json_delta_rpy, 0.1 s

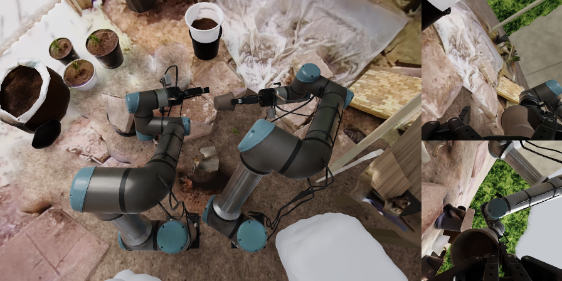R 520 -94 248, -17 98 11, -40 -17 90, 7. L 579 27 227, 32 -88 -35, -28 -44 85, 88. Camera 80 -3 1160, 29 1 -96, -1 -100 -1

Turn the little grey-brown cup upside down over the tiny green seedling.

{"right": {"grip": 0.00}, "left": {"position": {"x": -9.6, "y": -4.1, "z": 0.9}, "rotation": {"roll": -0.6, "pitch": -0.9, "yaw": -1.1}}}
